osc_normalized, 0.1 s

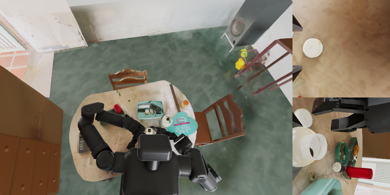R 234 9 41, 19 92 -34, 98 -20 0, 55. L 189 76 71, 4 -3 -100, 48 88 -1, 56. Camera 17 40 1204, 41 1 -91, 5 -100 2

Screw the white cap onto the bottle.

[0.000, 0.000, 0.000, 0.000, 0.000, 0.000, 0.73, -0.005, 0.010, -0.006, 0.016, 0.028, 0.014, -0.04]
